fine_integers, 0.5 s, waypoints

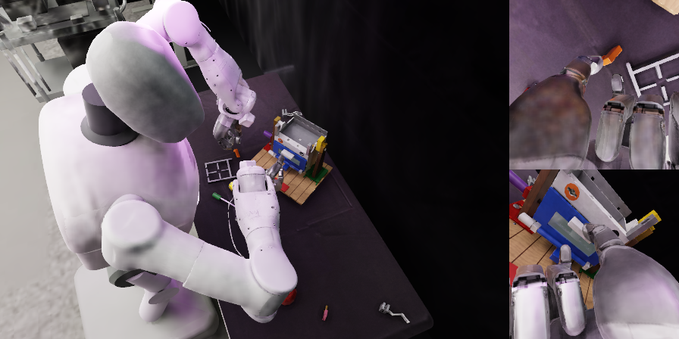R 456 16 144, 64 77 -4, 9 -2 100, 29, tips -51 -74 196, -47 -111 196, -27 -77 96, -7 -80 91, 11 -88 81. L 361 209 59, 30 -29 -91, -95 -15 -26, 22, tips -47 79 192, -46 109 192, -27 77 97, -6 80 92, 12 87 83. Camera 120 -559 1063, 22 52 -83, 92 -40 -1
45550,1571,14351,7575,18597,18332,2886,-5117,-7446,19610,-4718,-11114,19566,-2711,-7732,9644,-658,-7983,9102,1103,-8795,8099,36122,20882,5942,22719,-20328,6628,2170,-4724,7923,19216,-4615,10906,19225,-2724,7713,9715,-648,8046,9239,1203,8731,8325

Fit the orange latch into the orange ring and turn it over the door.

45570,1559,14374,7584,18612,18320,3171,-5113,-7455,19607,-4715,-11106,19563,-2704,-7723,9655,-662,-7989,9095,1099,-8801,8095,36714,20181,2255,22701,-20329,6733,1742,-4635,8096,19139,-4586,10826,19193,-2724,7714,9715,-649,8046,9238,1196,8741,8315
